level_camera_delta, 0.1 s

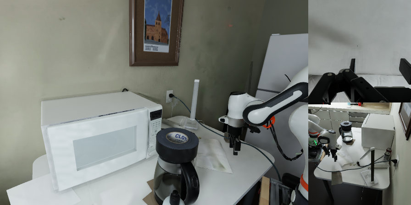R 483 510 751, 12 99 -3, -20 -1 -98, 72. Camera 551, 1 30 95, 100 -4 0

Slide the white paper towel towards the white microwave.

R495528509501500501499
